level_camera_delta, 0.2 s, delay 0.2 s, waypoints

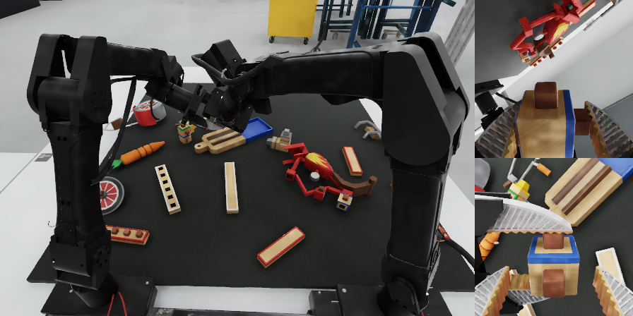R -44 360 568, -27 72 63, 89 44 -11, 58. L -53 371 593, 89 45 -9, 36 -54 76, 42. Camera 566, -1 66 76, 100 1 0

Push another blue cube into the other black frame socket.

R496510520501499501499 L500501500500500500458
